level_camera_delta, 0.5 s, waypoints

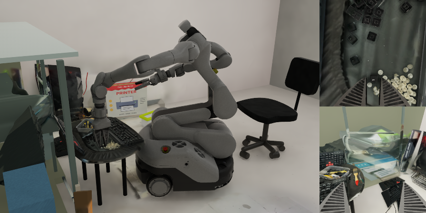R -173 624 2149, -93 36 -4, -5 -2 100, 119. L -338 821 1596, 0 100 0, 83 0 56, 27. Base. Camera 837, 0 34 94, 100 0 0

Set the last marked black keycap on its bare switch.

R500500500 L495498500500496499501 B500500500
